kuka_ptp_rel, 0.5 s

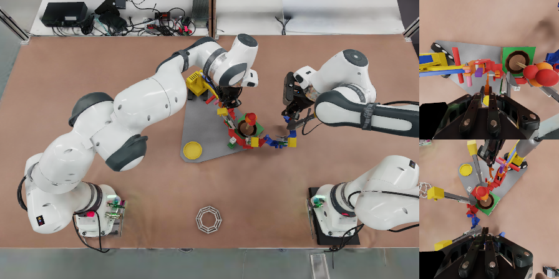R joints 49 -28 -20 -156 3 138 -50, 333 -293 243, 1 24 -97, 98 -19 -3, 0. L joints -69 45 20 -68 -15 100 -2, 396 -45 186, -11 14 -98, -72 -69 -1, 11. Camera -83 20 1058, 34 0 -94, 0 -100 0

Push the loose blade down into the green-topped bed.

L: PTP_REL {A1 0.02, A2 -0.10, A3 -0.10, A4 -0.23, A5 0.07, A6 0.18, A7 -0.01}
L: GRIP(0.0)
